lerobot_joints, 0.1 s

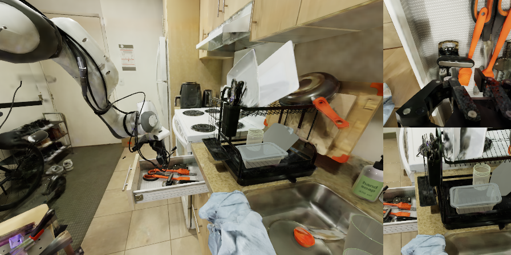R joints -11 26 15 -121 -36 148 80, 598 20 -27, 13 -20 -97, 72 69 -5, 31. Camera 203 -505 432, 71 61 -35, 66 -75 1
{"j1.pos": -10.8, "j2.pos": 25.7, "j3.pos": 14.9, "j4.pos": -121.1, "j5.pos": -36.2, "j6.pos": 148.1, "j7.pos": 80.0, "grip.pos": 36}

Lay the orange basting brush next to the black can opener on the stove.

{"j1.pos": -10.8, "j2.pos": 29.2, "j3.pos": 14.3, "j4.pos": -117.2, "j5.pos": -34.3, "j6.pos": 149.1, "j7.pos": 83.9, "grip.pos": 36}
